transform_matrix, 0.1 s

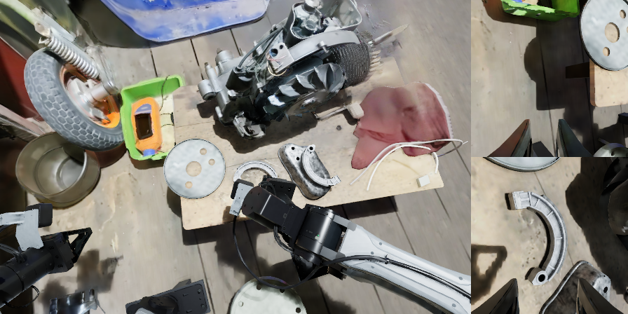R 219 -94 119, 58 4 -81, 74 -45 50, 43. L 227 326 174, 40 -39 -83, -12 -92 38, 20. Camera 144 1 750, 26 -7 -96, -28 -96 0
right matrix: 0.347 0.738 0.579 0.219 0.891 -0.451 0.041 -0.094 0.291 0.502 -0.814 0.119; gripper: 0.043
left matrix: 0.908 -0.123 0.400 0.227 0.049 -0.918 -0.395 0.326 0.415 0.378 -0.827 0.174; gripper: 0.020

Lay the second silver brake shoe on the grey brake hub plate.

right matrix: 0.412 0.746 0.523 0.218 0.839 -0.534 0.102 -0.113 0.355 0.397 -0.846 0.127; gripper: 0.050
left matrix: 0.908 -0.124 0.400 0.227 0.048 -0.918 -0.395 0.326 0.416 0.378 -0.827 0.173
